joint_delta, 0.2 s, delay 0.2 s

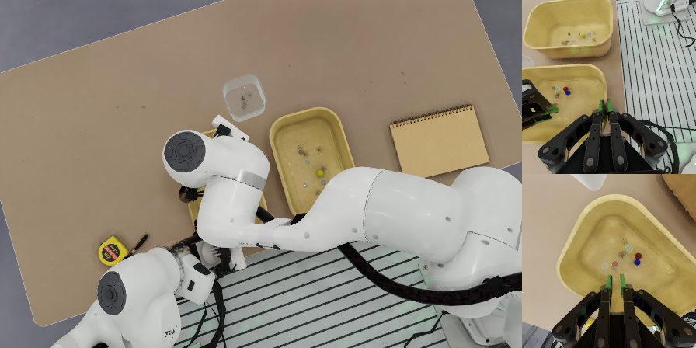R joints 45 33 7 -88 -4 120 103, 434 135 46, -2 0 -100, -75 -67 1, 15. L joints -78 -36 51 -173 -9 171 75, 296 128 63, 8 -58 -81, -99 3 -12, 5. Camera 258 66 1251, 13 -4 -99, -33 -94 0

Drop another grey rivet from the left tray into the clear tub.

R503515497493497524502501 L500500500500500500500495
